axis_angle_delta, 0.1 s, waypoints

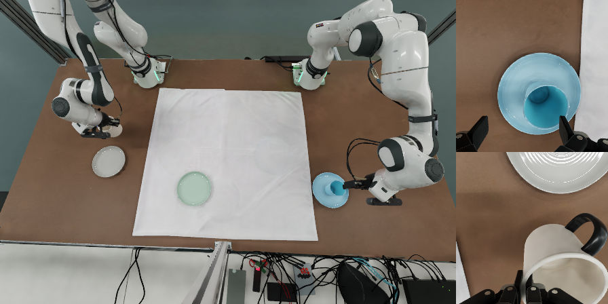R 388 -602 127, -27 -3 -96, 1 -100 3, 9. L 699 610 140, 0 -13 -99, 2 -99 13, 88. Camera 861 54 1068, -33 -3 -94, -3 100 -2

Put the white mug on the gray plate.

right position: 5.0 -0.9 -0.7; rotation: 0.07 0.99 0.15 1.5; gripper: 0.0
left position: 0.0 0.0 0.0; rotation: -0.40 -0.31 0.86 0.4; gripper: 8.9
